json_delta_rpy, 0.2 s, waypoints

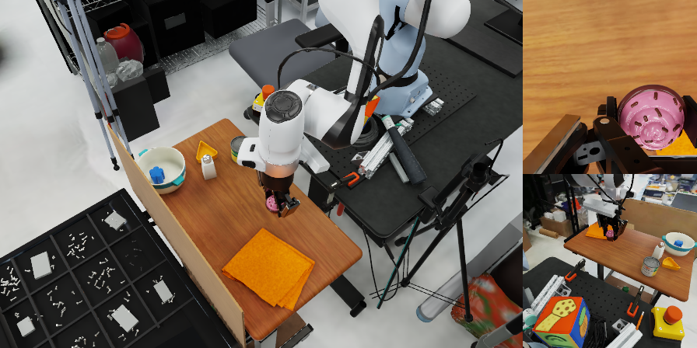R 525 121 67, 0 0 -100, 7 100 0, 52. Camera 871 544 939, -34 -48 -81, -81 58 0

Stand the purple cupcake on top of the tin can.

{"arm": {"position": {"x": -6.1, "y": -31.8, "z": 31.7}, "rotation": {"roll": 0.0, "pitch": 0.0, "yaw": -2.9}, "grip": 0.15}}
